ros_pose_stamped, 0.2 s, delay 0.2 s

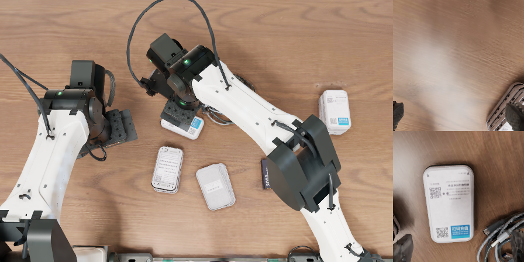R 359 81 86, 10 12 -99, 89 -45 4, 79. L 273 247 114, 10 0 -100, 30 -95 3, 79. Camera 26 38 890, 33 2 -95, 0 -100 -2
right_pose: {position: {x: 0.3588, y: 0.0806, z: 0.0857}, orientation: {x: -0.848, y: -0.524, z: -0.073, w: 0.024}}
right_gripper: {position: 0.0788}
left_pose: {position: {x: 0.2728, y: 0.2469, z: 0.1140}, orientation: {x: 0.987, y: 0.155, z: 0.047, w: 0.007}}
left_gripper: {position: 0.0787}

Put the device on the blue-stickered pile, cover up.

right_pose: {position: {x: 0.3583, y: 0.0928, z: 0.0507}, orientation: {x: -0.841, y: -0.536, z: -0.062, w: 0.034}}
right_gripper: {position: 0.0784}
left_pose: {position: {x: 0.2711, y: 0.2502, z: 0.1213}, orientation: {x: 0.983, y: 0.175, z: 0.062, w: 0.009}}
left_gripper: {position: 0.0800}
